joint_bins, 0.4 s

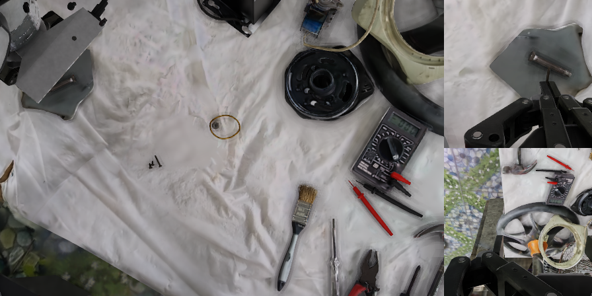R joints -2 -62 -8 -161 -4 126 -8, 345 -333 386, 44 0 -90, -1 100 0, 88. L joints -18 4 26 -156 -2 160 -71, 394 341 56, 1 1 -100, -98 18 0, 4. Camera 250 -46 886, 18 9 -98, 46 -89 0

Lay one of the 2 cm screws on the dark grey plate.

128 128 128 128 128 128 128 255 134 139 124 132 114 134 138 1
